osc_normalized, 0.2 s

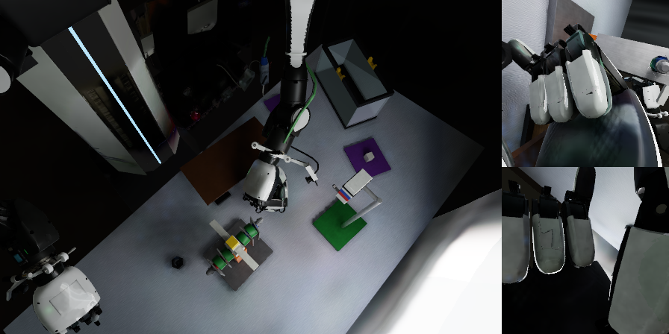R 326 -344 129, 0 10 -99, -100 4 1, 46, tips 39 103 69, 40 33 75, 23 74 8, 39 72 -5, 53 72 -17. L 421 145 43, 8 2 -100, 21 -98 0, 27, tips 30 -99 71, 31 -46 74, 19 -74 9, 32 -73 -5, 47 -73 -20. Camera 541 -50 857, -27 23 -93, 65 76 0

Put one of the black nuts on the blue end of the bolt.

[0.000, 0.000, 0.000, 0.000, 0.000, 0.000, -0.06, 0.000, 0.000, 0.000, 0.000, 0.000, 0.000, 0.000, 0.000, 0.000, 0.000, 0.000, 0.000, 0.000, 0.000, 0.000, -0.012, -0.020, 0.053, -0.128, 0.071, 0.152, 0.99, 0.000, 0.000, 0.000, 0.000, 0.000, 0.000, 0.000, 0.000, 0.000, 0.000, 0.000, 0.000, 0.000, 0.000, 0.000]
